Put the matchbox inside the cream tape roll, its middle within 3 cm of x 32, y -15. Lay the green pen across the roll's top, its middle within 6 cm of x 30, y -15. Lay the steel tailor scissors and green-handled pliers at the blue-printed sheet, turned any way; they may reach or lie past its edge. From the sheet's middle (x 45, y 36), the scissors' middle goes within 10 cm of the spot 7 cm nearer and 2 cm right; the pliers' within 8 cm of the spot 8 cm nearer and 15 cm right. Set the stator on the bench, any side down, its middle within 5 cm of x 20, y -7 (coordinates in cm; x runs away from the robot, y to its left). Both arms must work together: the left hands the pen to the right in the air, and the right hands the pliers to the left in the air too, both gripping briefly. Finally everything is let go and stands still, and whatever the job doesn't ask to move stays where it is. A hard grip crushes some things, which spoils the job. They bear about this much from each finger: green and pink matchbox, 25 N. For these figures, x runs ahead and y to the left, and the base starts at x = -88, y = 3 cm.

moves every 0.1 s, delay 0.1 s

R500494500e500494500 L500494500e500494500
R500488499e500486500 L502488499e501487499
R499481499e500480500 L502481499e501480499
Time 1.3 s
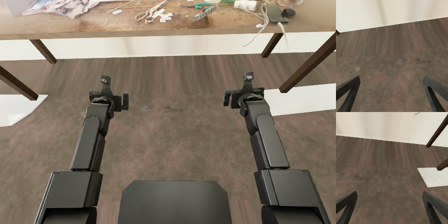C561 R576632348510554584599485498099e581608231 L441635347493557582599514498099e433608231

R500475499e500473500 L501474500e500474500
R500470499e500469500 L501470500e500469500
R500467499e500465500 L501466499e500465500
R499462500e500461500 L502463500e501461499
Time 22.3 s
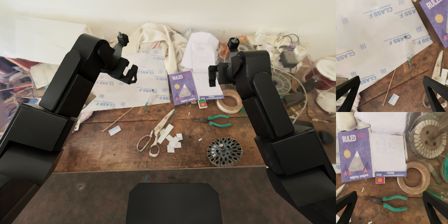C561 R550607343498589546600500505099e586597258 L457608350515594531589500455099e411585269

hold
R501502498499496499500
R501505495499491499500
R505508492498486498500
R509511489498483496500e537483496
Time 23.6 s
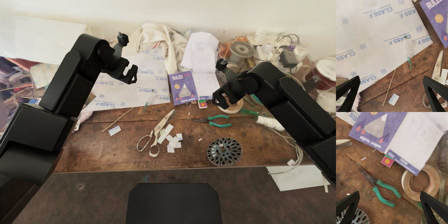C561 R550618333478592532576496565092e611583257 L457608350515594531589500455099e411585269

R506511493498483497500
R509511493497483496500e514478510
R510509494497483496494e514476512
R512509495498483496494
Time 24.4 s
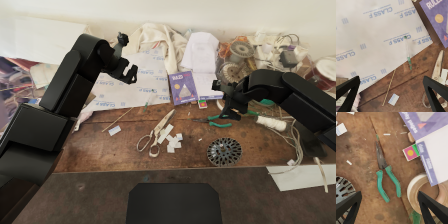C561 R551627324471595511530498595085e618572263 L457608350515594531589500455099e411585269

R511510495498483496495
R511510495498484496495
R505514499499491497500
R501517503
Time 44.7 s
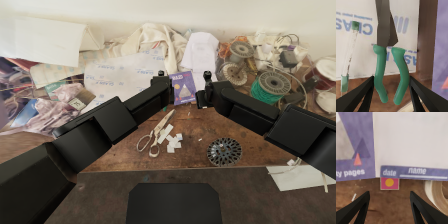C561 R540642340497595532599499513060e596580277 L492648345498598519600502503053e441585286

hold
hold
hold
R499503502501499500495 L499499500500500500517
R499507504501499500495 L499499500500500500517
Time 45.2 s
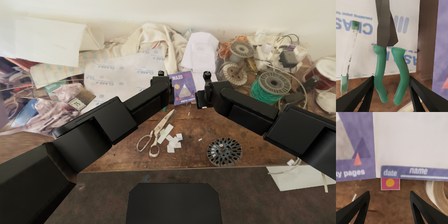C561 R539642340497595532599499513059e596580277 L492648345498598519600502503055e441585286

R500511503499500500495 L499499500500500500512
R501512502 L500499500
R502511502 L499495499
R502510502 L499491500
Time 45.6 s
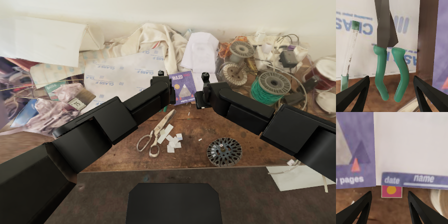C561 R539646342496595532599500514054e594581277 L492648345498598519600502503069e441585286

R501509501 L499486501
R501508501 L499481502
R500506500 L497474504
R501505500 L494468507503501502500
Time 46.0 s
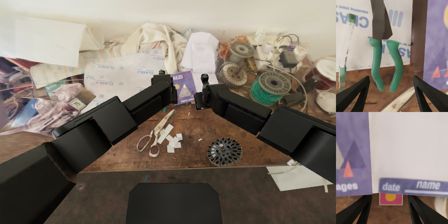C561 R539649343496595532599500514054e593581278 L494645343500599516600500504069e440584286

R500502499 L490468509504504501495
R501501499 L486471510504507501495
R501500499500500500495 L478479509503508501492e471479509
R501500499500500500495 L477484510504509501493e470478508
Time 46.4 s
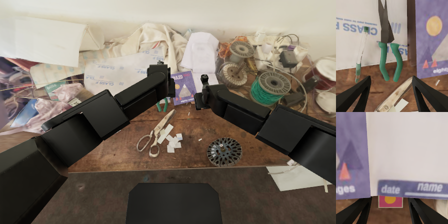C561 R539650343496595532599499513053e592582278 L491635345502598518600498499063e435580288

R501500499500500500492 L475486512505510503492
R501500499500500500492 L477489510504510502492
R501499500500500500492 L479491508503510501492
R501499500500500499492 L477490508503509501492
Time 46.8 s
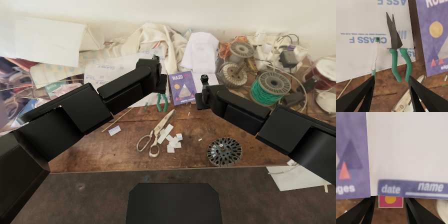C561 R539650343496595532599500514042e592582277 L485631349505598521599499485051e426575290

R501499500500500499492 L476489510504508501492
R500499500500500500492 L477489510503508501492
R500499500500500500492 L484500510502505501492e488488502
R501499500500500500492 L490510511502501501495e498494503
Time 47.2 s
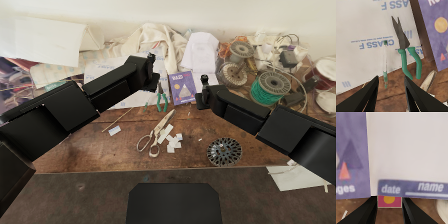C561 R539650343496595532599500514034e592582277 L479629351508597523596498473038e419572289

R501495496500500500495 L493519508
R501490492500500500506 L495525505
R499485481 L501523503
R503482473 L502523500
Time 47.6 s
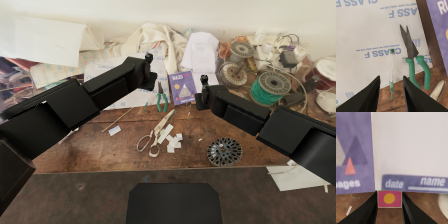C561 R538648341496595531599500512033e593582277 L477634356508596526596499473035e420571290

R506474480 L498516498
R504465492499498500500 L497509497
R502461504 L499504497
R514464515500501500500e512484507 L500503497
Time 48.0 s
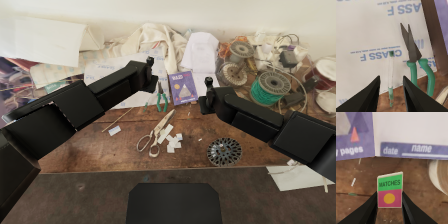C561 R540641333496596527599501512033e599580274 L477638356507596525596500473035e422573290

R527474516496503499500e516482505 L500502498
R534480517496505499500
R539482520495505498500
R539484519494505498500
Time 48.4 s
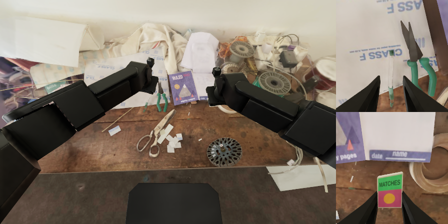C561 R548633336497598520599501510033e604575276 L477639356507597525596500473035e422573290

R538486518494506498500
R539486519494506499500
R540486518493506499500e514471511
R540486518494506498500e513469512
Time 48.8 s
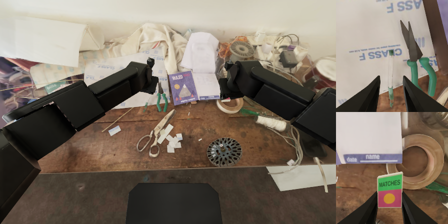C561 R560631339497600508600502504033e608569278 L477639356507597525596500473035e422573290

R530497515499503496500
R513511507
R503514499
R499514496e497497504
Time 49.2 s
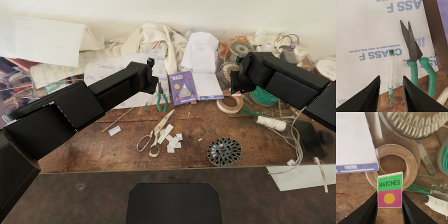C561 R570630344501600506600499499033e611563280 L477639356507597525596500473035e422573290

R496513499e496496506
R500510501
R501502506
R498501505
